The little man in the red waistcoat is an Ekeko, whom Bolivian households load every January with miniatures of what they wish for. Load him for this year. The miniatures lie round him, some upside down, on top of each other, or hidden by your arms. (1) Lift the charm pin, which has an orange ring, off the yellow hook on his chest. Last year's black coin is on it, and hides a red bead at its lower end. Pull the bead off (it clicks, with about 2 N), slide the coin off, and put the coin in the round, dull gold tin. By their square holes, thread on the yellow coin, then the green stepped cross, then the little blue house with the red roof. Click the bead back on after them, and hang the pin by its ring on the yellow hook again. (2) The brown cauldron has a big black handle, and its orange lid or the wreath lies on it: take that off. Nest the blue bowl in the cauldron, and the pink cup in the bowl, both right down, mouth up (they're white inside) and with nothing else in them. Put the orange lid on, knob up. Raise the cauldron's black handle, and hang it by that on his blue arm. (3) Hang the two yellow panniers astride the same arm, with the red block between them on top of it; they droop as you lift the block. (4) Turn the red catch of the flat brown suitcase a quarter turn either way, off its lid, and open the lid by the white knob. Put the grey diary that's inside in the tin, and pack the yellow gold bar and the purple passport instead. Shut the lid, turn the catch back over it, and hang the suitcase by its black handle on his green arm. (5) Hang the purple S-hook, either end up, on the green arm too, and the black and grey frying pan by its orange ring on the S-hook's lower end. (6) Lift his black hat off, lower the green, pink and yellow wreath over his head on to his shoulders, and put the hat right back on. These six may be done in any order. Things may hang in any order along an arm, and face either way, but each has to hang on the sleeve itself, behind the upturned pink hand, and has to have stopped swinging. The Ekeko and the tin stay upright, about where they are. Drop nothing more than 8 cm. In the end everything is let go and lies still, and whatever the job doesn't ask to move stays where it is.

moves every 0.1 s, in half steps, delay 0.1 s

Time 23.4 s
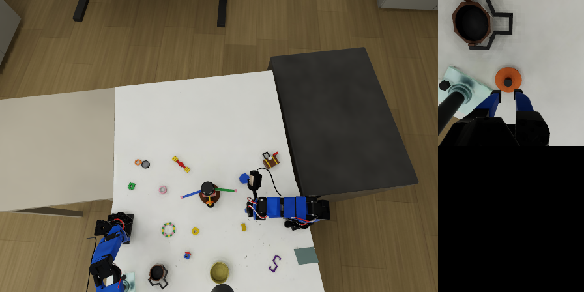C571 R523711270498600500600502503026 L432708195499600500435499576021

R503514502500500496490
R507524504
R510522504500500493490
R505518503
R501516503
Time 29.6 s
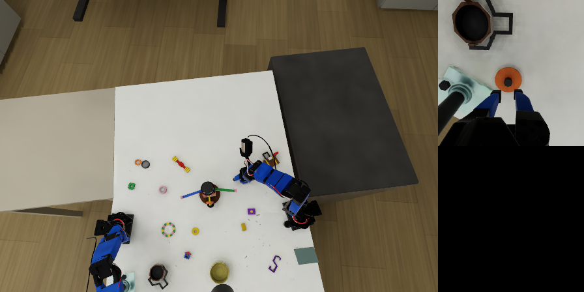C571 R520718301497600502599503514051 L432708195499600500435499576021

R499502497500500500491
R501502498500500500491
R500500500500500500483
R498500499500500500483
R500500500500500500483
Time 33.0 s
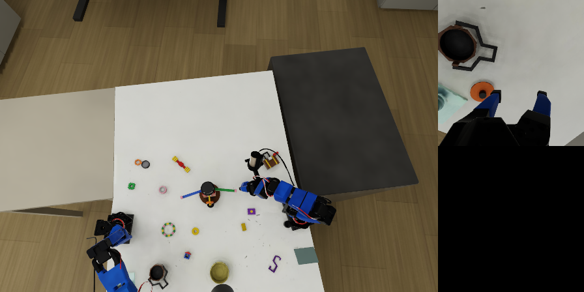C571 R518707291467592520590524537036 L446702198516595474420528553049

R478492479517480525490 L548486530477474484500
R478492479516480527490 L545488533479472485500
R479492477515480526490 L544490535479472485500
R480492476515480526490 L543492536480474483500
R480492476515480526490 L542496538479474480500
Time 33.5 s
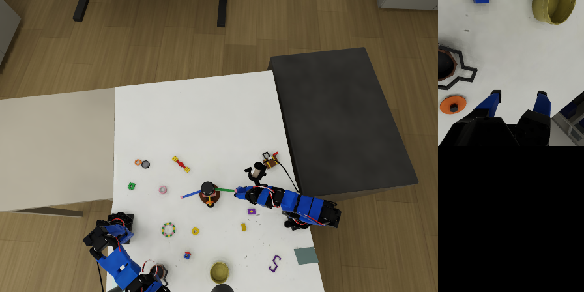C571 R512703285441577525574539555036 L458698205537584461417549527049

R481492474514480527490 L540498541479472480500
R482494472514480527490 L539498543481474481500
R483498471514478527490 L537498547482474479500
R484494469513480529490 L534500547482474479500
R484494469510480525490 L533500549484474481500
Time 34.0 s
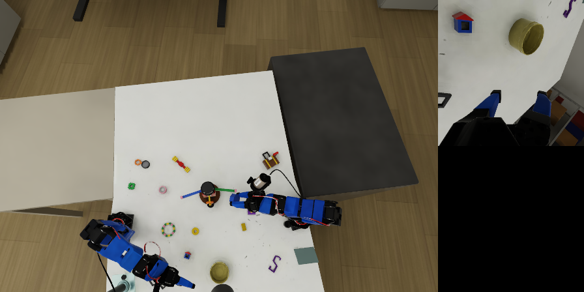C571 R506699278418553522550548572036 L468697214561567457426567499049

R486494470510482525490 L531502552485474479500
R487494468509482527490 L529502556485472479500
R484490469508482529490 L525506558485472479500
R479484470508484529490 L523504557486474477500
R473486467508482529490 L521506558489474479500
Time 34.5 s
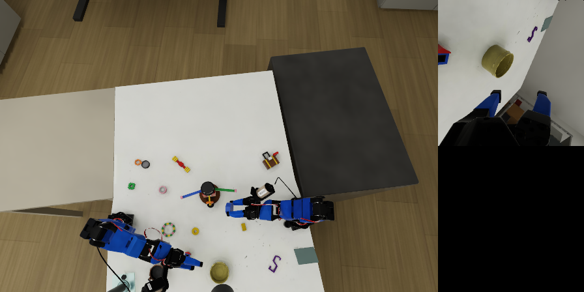C571 R502695270404527511524552582036 L476695226583544465446580473049

R466484464506482532490 L518506558489474479500
R454480464505484529490 L516504557489476479500
R444478465504484528490 L512506552491478480500
R458482474502490523490 L506506539496484488500
R484492488504496509490 L507504542495482485500
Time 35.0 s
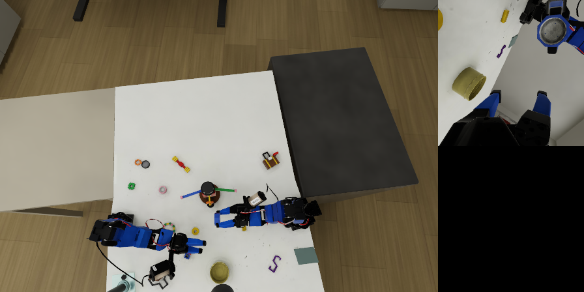C571 R490690262400500497498552585035 L481695239596521479472585456049

R498498496 L512494552493478474500
R500502496 L509502557495478478500
L505500548495480481500
L505500541495484485500
L503498525496490491500
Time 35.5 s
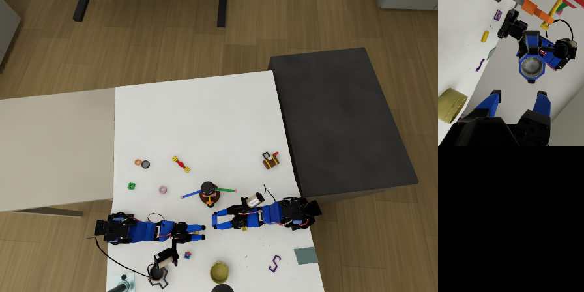C571 R490690261400499497497551586035 L483695249600504492493587450049

L501500522498492492500
L501498524499490490500
L500500526498490492500
L501496524499492490500
L501498522499492490500
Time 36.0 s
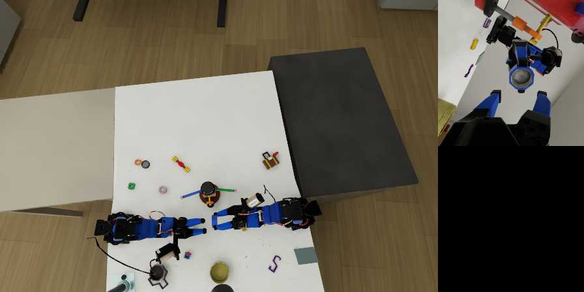C571 R490690261400499496497551586035 L483694253600496499503586449049

L501498522498492492500
L501500522498492492500
L501498517500494493500
L501500510
L500498507
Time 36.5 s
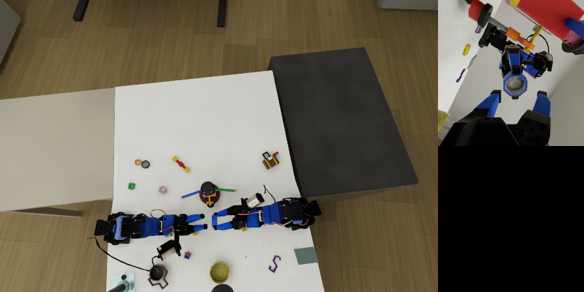C571 R490690261400499496496551586035 L483694256599490503510585449049

L499498506
L499500506
L499500509
L499500506
hold
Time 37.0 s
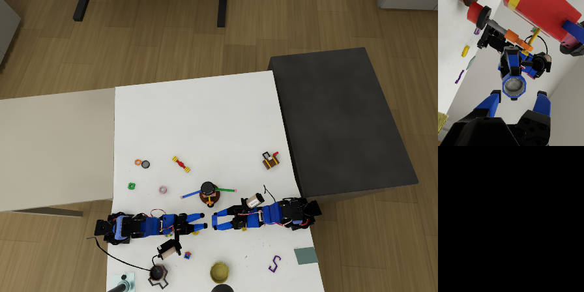C571 R490690261400499496496551586035 L483694257599490504511585449049

hold
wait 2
L511502497501502503500
L519504495500502504500
L519504493500504504500
L517504492
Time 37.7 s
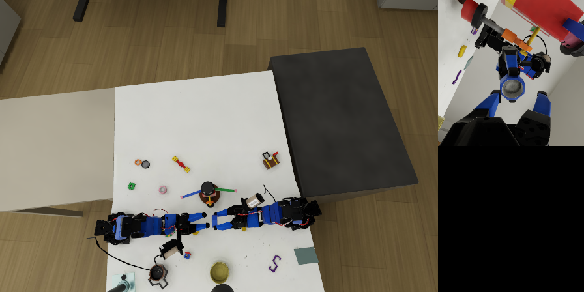C571 R490690261400499496496551586035 L485693257599489504511585449049

L511504493498502503500
L510504492
L513500494
L516500493
L513502494
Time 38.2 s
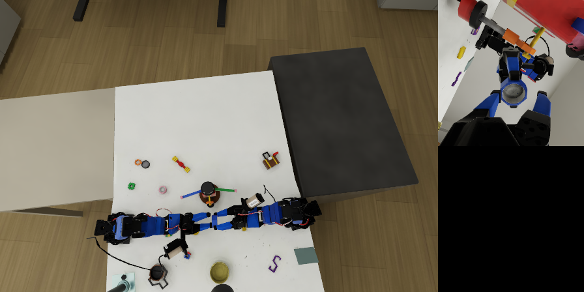C571 R490690261400499496496551586035 L489693257599490504511585448049

L506504494
L501502494
L503502492
L503504492
L501502494
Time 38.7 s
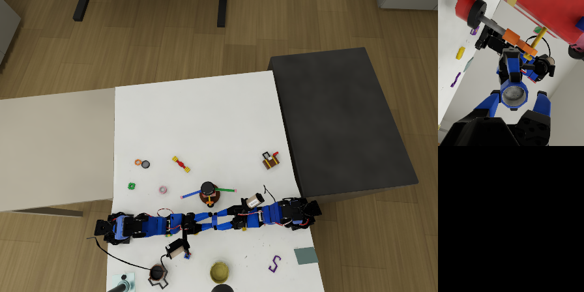C571 R490690261400499496496551586035 L490694257599490504510585448049

L501502494
L500502496
hold
L498496503502498501491
L496492510504496500491
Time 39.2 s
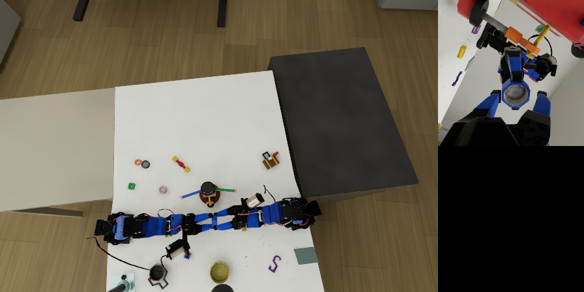C571 R490690261400499496496551586035 L490694256600491503509585448047

L496492510503496499483
L499496506500498500483
L499498506500498500483
L499500506503498499483
L499498506503498499491
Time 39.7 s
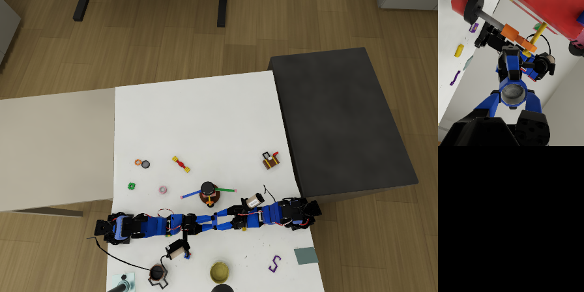C571 R490690261400499496496551586035 L490693256599490503510585448035

L499498506500498500491
L499498506500498500491
L500498504
hold
hold
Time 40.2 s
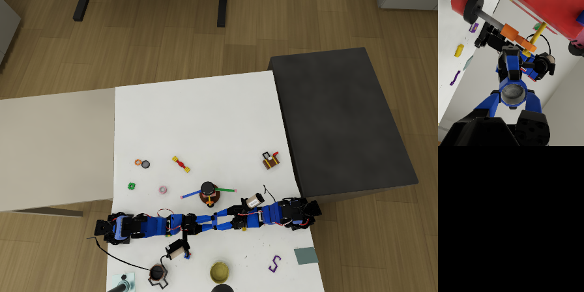C571 R490690261400499496496551586035 L490693256599490503510585448035

hold
hold
R500500500500500500514
R500500500498500499512
R500500500498500499509
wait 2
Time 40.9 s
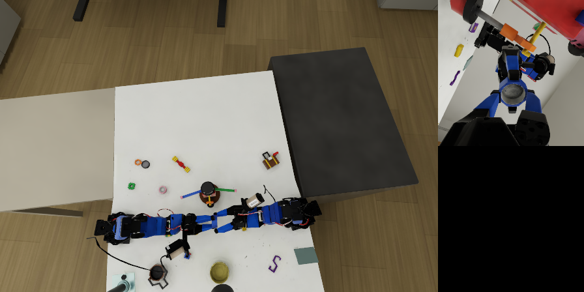C571 R490690261400499496496551586046 L490692256599490503510585448035

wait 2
R512502507500502500500
R520502513500506500500
R519502512
R516500508 L499504494
R516498505 L500504493
